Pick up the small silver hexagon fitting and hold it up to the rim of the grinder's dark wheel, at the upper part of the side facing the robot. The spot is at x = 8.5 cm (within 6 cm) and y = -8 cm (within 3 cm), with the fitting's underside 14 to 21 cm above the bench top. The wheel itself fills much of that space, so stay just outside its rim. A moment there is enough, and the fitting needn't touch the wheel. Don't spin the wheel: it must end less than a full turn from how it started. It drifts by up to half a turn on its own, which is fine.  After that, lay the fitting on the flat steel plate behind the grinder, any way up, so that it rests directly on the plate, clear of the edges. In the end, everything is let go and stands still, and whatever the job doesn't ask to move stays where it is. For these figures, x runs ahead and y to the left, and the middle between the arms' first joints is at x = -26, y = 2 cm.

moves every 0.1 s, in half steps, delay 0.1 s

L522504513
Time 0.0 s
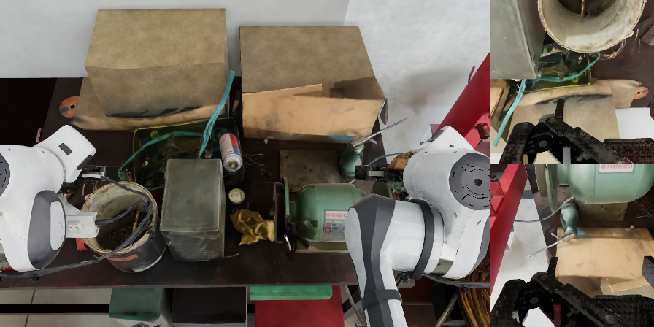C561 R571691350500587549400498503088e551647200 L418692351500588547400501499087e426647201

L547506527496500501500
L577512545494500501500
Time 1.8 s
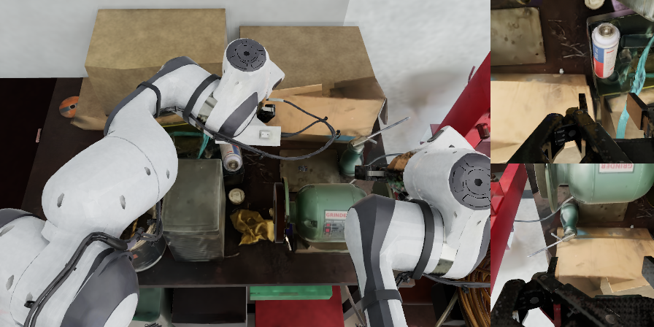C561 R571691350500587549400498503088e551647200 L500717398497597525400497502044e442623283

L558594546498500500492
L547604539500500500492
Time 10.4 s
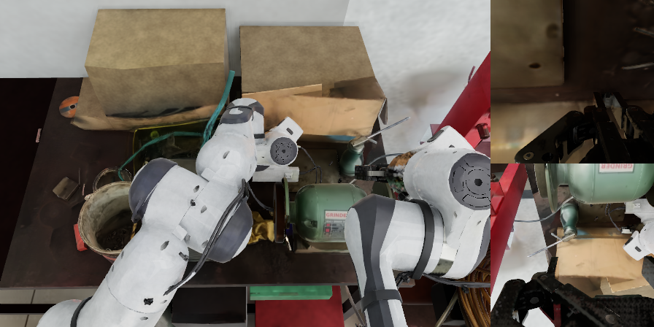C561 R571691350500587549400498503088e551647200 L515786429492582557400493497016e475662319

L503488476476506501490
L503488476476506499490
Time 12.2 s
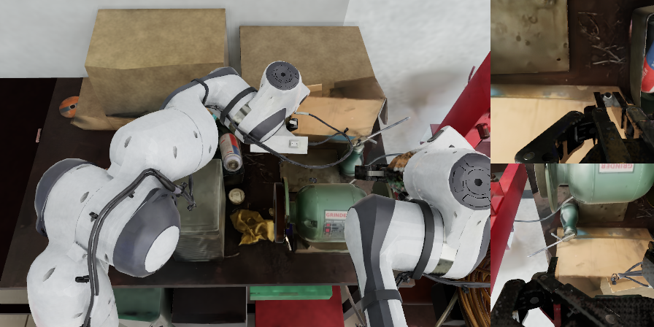C561 R571691350500587549400498503088e551647200 L516741406497597523400497501016e450633303

L502424411
L498446395496502499490
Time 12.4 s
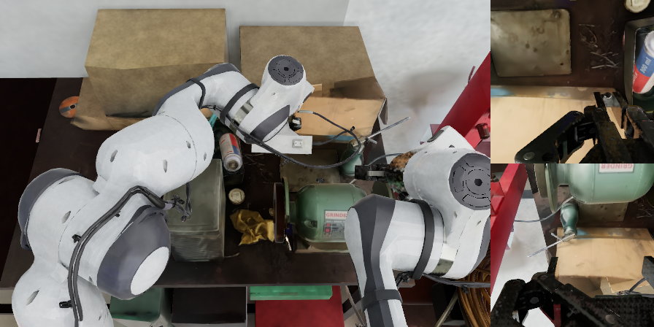C561 R571691350500587549400498503088e551647200 L516732398497598522400497501016e448629295

L499460387
L500478381496500499490
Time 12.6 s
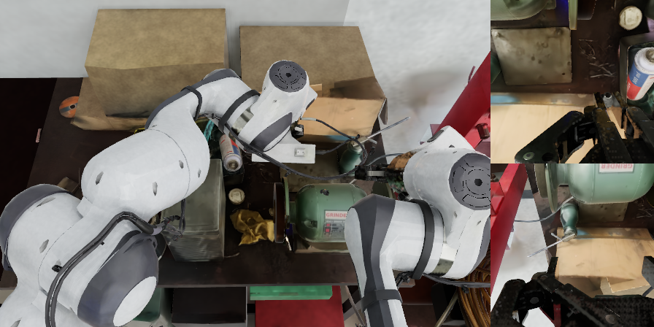C561 R571691350500587549400498503088e551647200 L516726388498598521400497501016e446625286

L500488379496498499490
L499498379
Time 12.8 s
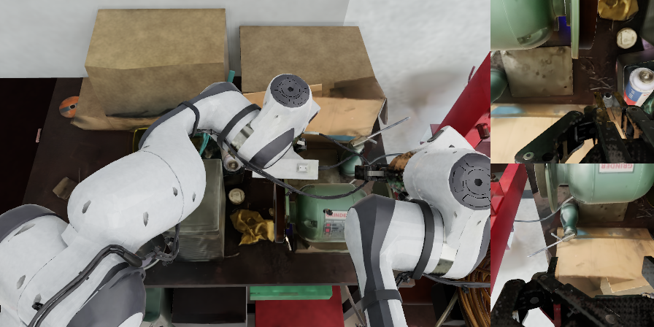C561 R571691350500587549400498503088e551647200 L517724376498598520400498501016e444622277

L498500381496500497490
L500506385
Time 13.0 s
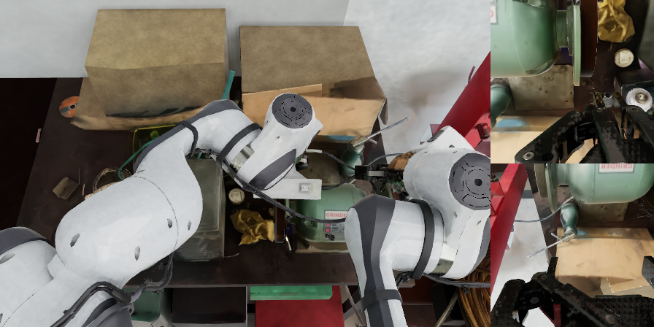C561 R571691350500587549400498503088e551647200 L517724364498598518400498501016e442621268

L501512393
L500530415
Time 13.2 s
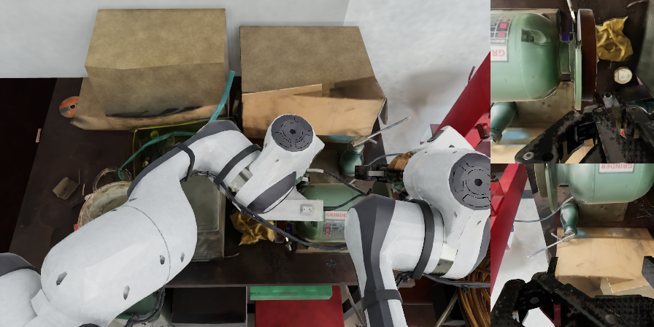C561 R571691350500587549400498503088e551647200 L517724353499598518400499501016e439620260

L501544432
L501554462
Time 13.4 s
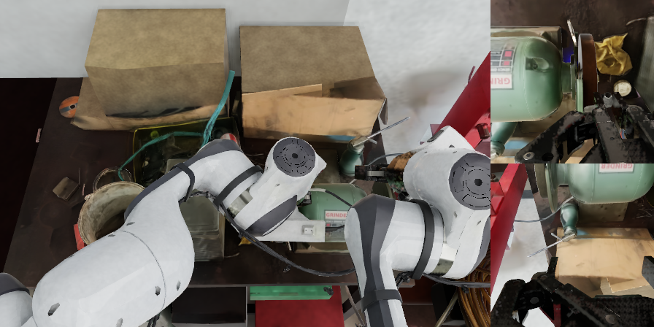C561 R571691350500587549400498503088e551647200 L517727344499598518400498501016e438620255

L501552476
L501542492
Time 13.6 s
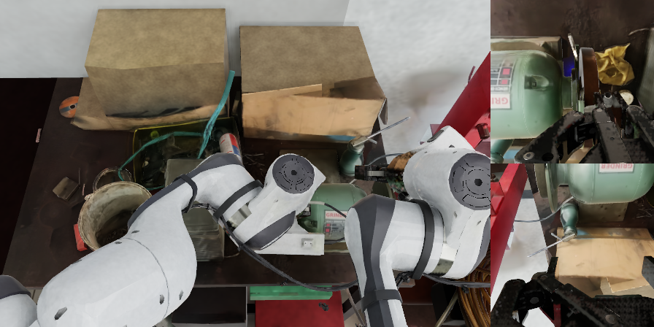C561 R571691350500587549400498503088e551647200 L517733341499598518400499501016e438620255

L500534500
L500516502
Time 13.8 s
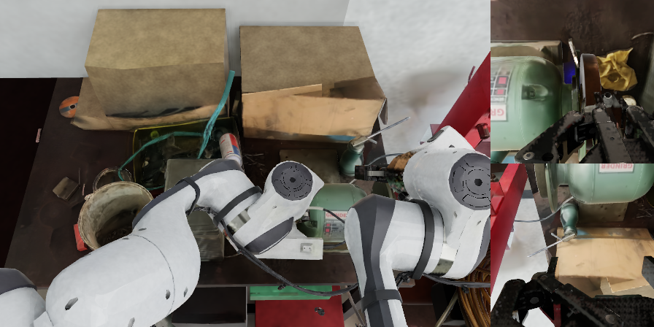C561 R571691350500587549400498503088e551647200 L517737340499598517400499501016e439620257

L500506498
L501500496
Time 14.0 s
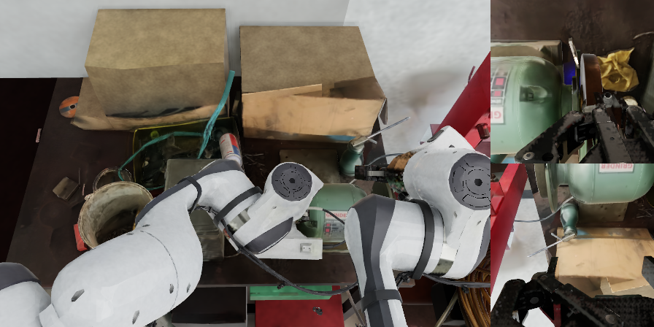C561 R571691350500587549400498503088e551647200 L517738341499598517400499501016e440620258

hold
hold
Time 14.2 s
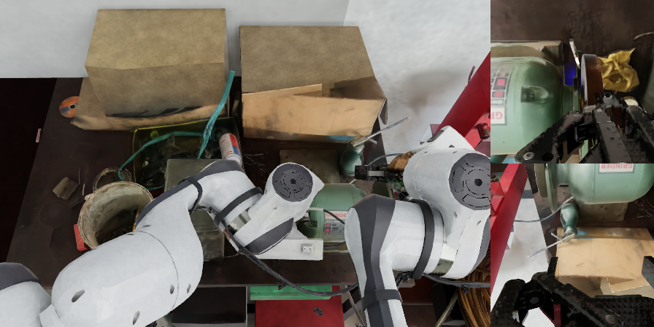C561 R571691350500587549400498503088e551647200 L518738340499598518400499501016e439620258

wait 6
L498478502
L498456502
L501434520
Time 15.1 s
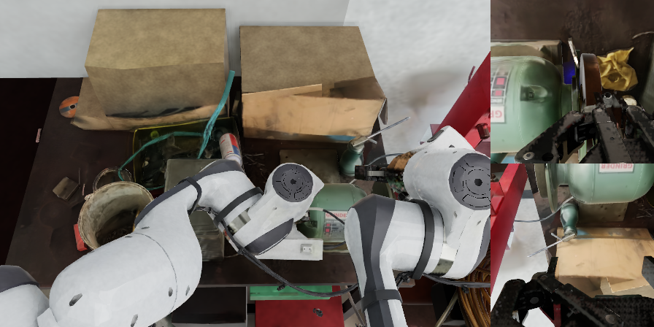C561 R571691350500587549400498503088e551647200 L517736341499598518400499500016e439620256

L505430539
L511456578494504499490
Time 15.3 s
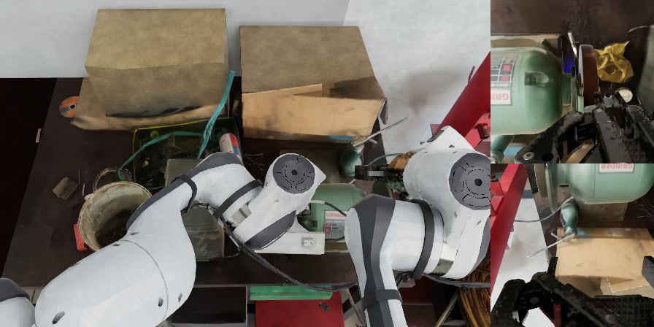C561 R571691350500587549400498503088e551647200 L517728343499598519400499500016e438620254

L516480605492508501490
L524504618492510501490
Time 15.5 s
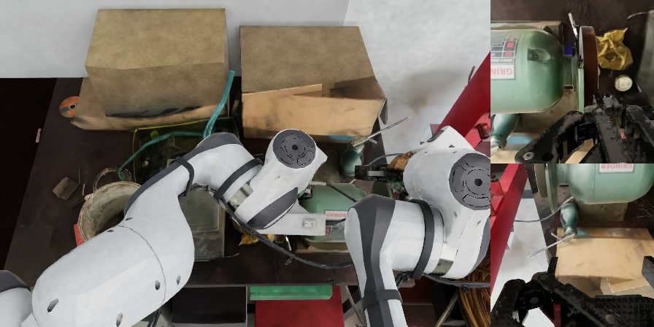C561 R571691350500587549400498503088e551647200 L518724351499599517400499502016e439620259

L528506617494510501490
L536502608496508499490
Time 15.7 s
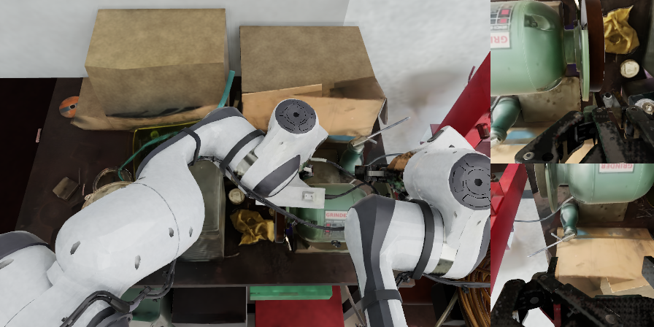C561 R571691350500587549400498503088e551647200 L520725364500599515400499506016e443621271

L540506608494508499490
L550512608494508501490
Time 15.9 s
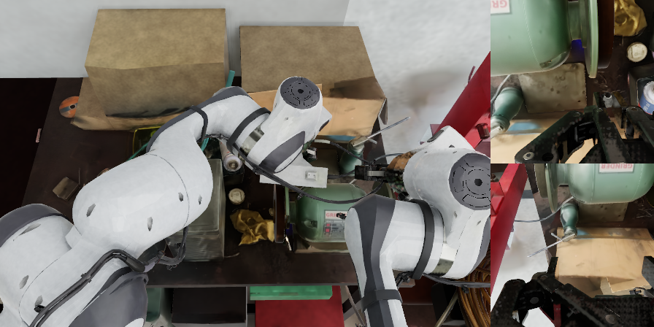C561 R571691350500587549400498503088e551647200 L524725375500599514400499508016e446624282

L554512604494508501490
L562524595496508501490
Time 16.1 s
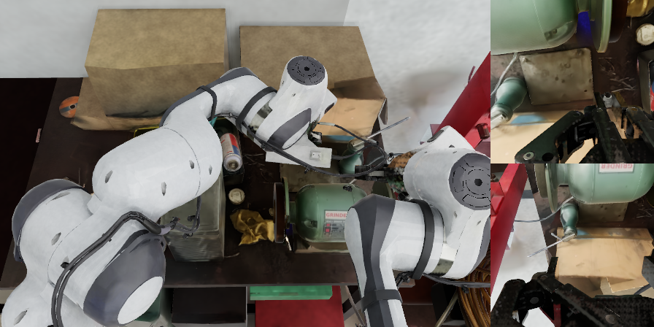C561 R571691350500587549400498503088e551647200 L528726386501599512401499511016e450628293

L558538589494510501490
L549572571494510501490
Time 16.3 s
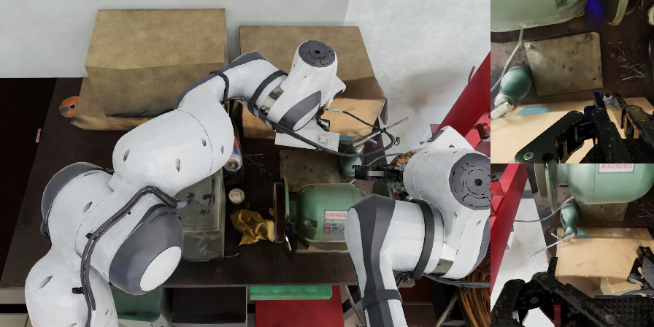C561 R571691350500587549400498503088e551647200 L534729395501599510401499514016e454635303

L537592558494508499490
L522604533498506500490
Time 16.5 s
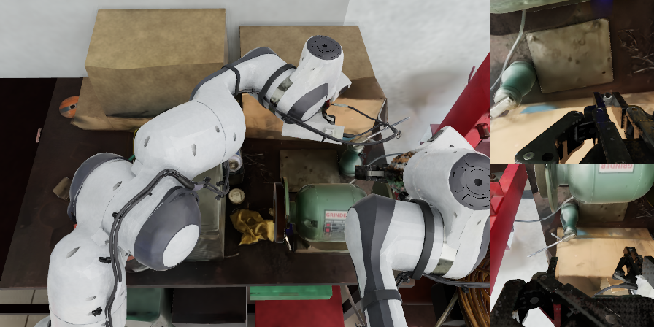C561 R571691350500587549400498503088e551647200 L539737402501600507402500517016e459642311

L515602524
L509598511
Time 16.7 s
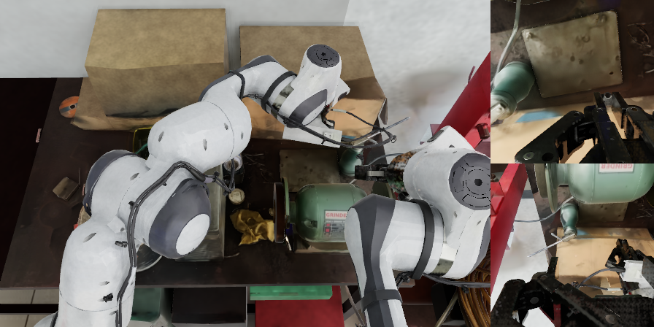C561 R571691350500587549400498503088e551647200 L541748405501600507402500519016e461648316

L505594507
L501584504
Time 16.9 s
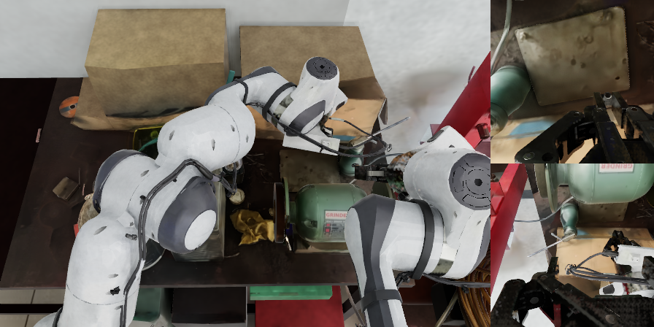C561 R571691350500587549400498503088e551647200 L541758406501600507402500519016e463652319

L501578504
L501568504
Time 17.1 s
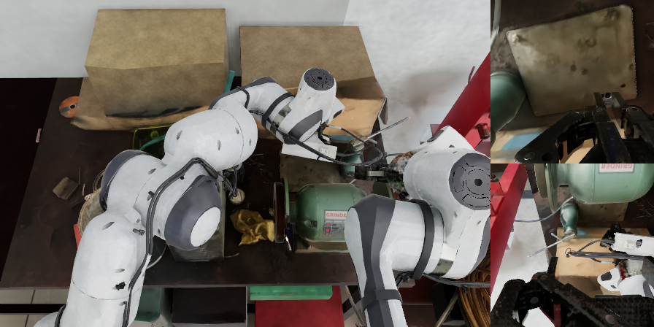C561 R571691350500587549400498503088e551647200 L541766406501600507402500519016e464656321

L502564502
L502554502
